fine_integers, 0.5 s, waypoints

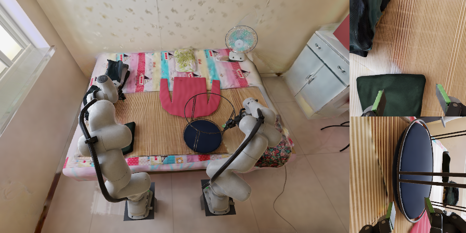R 491 -440 72, -21 83 -51, -12 50 86, 57. L 650 451 298, 25 7 -97, 26 -97 0, 87. Camera -178 7 1268, 56 -1 -83, -5 -100 -2
49147,-44014,7208,3154,-26127,-14851,5669,64968,45093,29798,-30537,-4015,-4063,8706

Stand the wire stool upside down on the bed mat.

49903,-47968,15330,3246,-27366,-12747,8760,64975,45088,29807,-30544,-4015,-4047,8758
